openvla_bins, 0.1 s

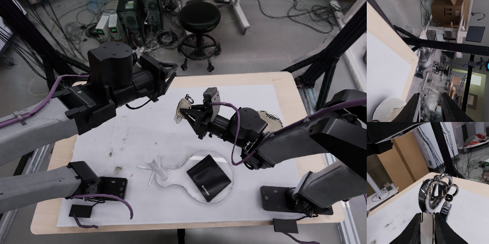R 5 -35 529, -86 -43 28, 49 -56 66, 11. L -29 -141 481, 66 -46 60, 20 -66 -72, 19. Camera 616, -3 -43 -90

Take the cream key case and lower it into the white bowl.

128 128 128 128 128 128 0 128 128 128 127 128 128 57
